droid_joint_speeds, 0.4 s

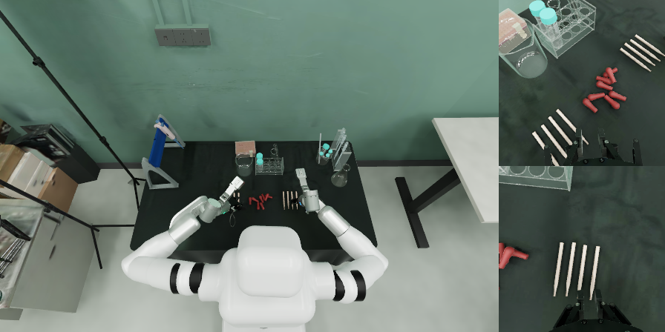R joints 27 41 -39 -111 113 55 -77, 435 -171 72, 42 7 -91, 18 -98 1, 16. L joints -24 53 46 -123 -63 53 18, 404 117 113, 52 -40 -76, -60 -80 1, 23. Camera -120 35 1283, 53 3 -85, 4 -100 -1

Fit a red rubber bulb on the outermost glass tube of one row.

[0.27, -0.11, -0.30, 0.48, 0.03, -0.29, 0.05, 0.78, -0.56, 0.07, 0.47, 0.34, 0.52, -0.19, -1.02, 0.69]
